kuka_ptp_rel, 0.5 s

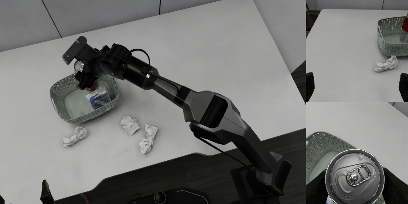R joints 46 138 -134 0 54 -2, 428 141 190, 42 46 -78, 74 -67 -1, 57. L joints -1 -1 -28 7 64 -5, 106 328 248, 83 10 -55, 10 -99 -3, 100. Camera 20 31 933, 33 -8 -94, -24 -97 0

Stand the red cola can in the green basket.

R: PTP_REL {A1 -0.15, A2 4.32, A3 2.35, A4 0.18, A5 -1.84, A6 -0.19}
R: GRIP(74.1)
